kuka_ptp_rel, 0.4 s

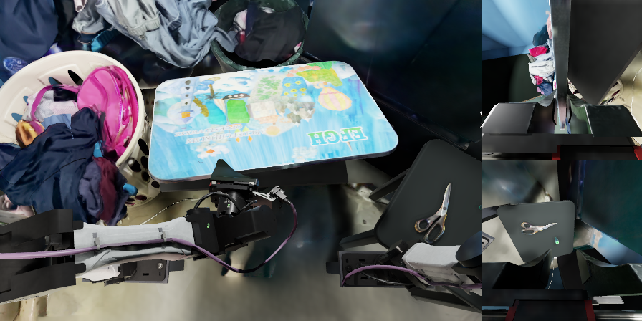R joints -48 86 78 -70 -19 -100, 225 -526 729, 38 7 -92, 76 -60 27, 55. L joints -77 89 41 -6 -59 37, 219 69 669, 91 -9 -41, -41 -1 -91, 15. Camera 4 -8 1355, 32 5 -95, 2 -100 -5

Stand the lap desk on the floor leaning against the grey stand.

R: PTP_REL {A1 5.45, A2 -7.62, A3 -1.91, A4 -1.16, A5 -1.46, A6 0.66}
R: GRIP(60.6)
L: PTP_REL {A1 2.81, A2 -2.36, A3 4.35, A4 -6.60, A5 4.54, A6 0.42}
L: GRIP(0.0)
